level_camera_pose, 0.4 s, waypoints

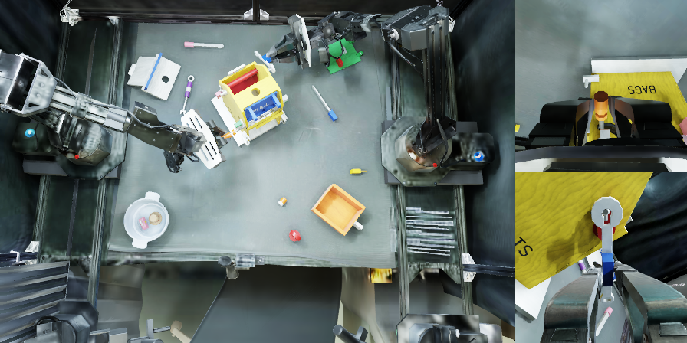R 41 937 503, -86 -1 -51, -26 -85 45, 9. L -81 949 277, 41 87 26, -50 -2 86, 13. Camera 1064, 1 98 19, 100 -1 0
R510734376414499449474415545009 L480737319541587526450498586013

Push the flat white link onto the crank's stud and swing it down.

R508733375414499449474415545000 L480737319541587526449498586000
